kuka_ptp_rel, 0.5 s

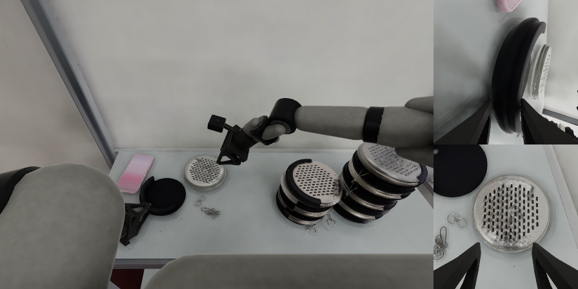R joints -57 29 -73 -90 40 32 -24, 507 33 126, 14 55 -82, 97 -25 0, 50. L joints 2 87 -48 -113 134 0 -28, 379 260 23, 75 -48 -46, 39 -25 89, 28. Torso joints 710. Base. Camera 65 63 618, 71 -2 -71, -1 -100 2

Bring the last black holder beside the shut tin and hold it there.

L: PTP_REL {A1 0.26, A2 -1.83, A3 1.08, A4 1.43, A5 -0.68, A6 0.32, A7 -0.24}
L: GRIP(0.0)
